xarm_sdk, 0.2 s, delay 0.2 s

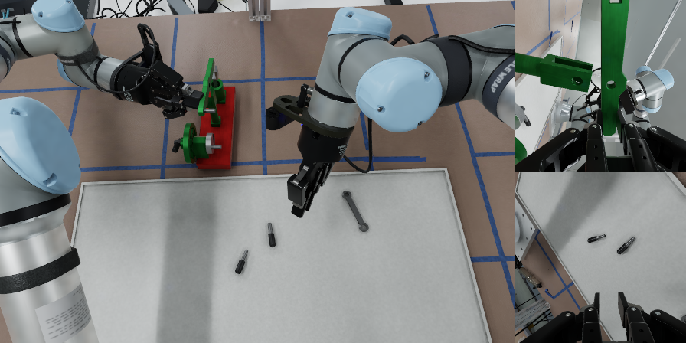R 384 -66 169, -51 22 -83, 63 -56 -54, 25. L 602 124 190, -38 -92 10, 25 0 97, 20. Camera 176 -4 792, 41 2 -91, -2 -100 -4
right.set_servo_cartesian([383.7, -65.6, 168.8, -146.8, 8.4, 54.1])
right.set_gripper_position(244)
left.set_servo_cartesian([601.7, 124.2, 190.1, 84.1, 13.6, -24.1])
left.set_gripper_position(194)

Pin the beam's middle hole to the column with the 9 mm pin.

right.set_servo_cartesian([370.2, -42.0, 98.8, -168.9, 9.2, 34.1])
left.set_servo_cartesian([601.7, 124.0, 190.3, 84.0, 13.6, -24.2])
left.set_gripper_position(4)
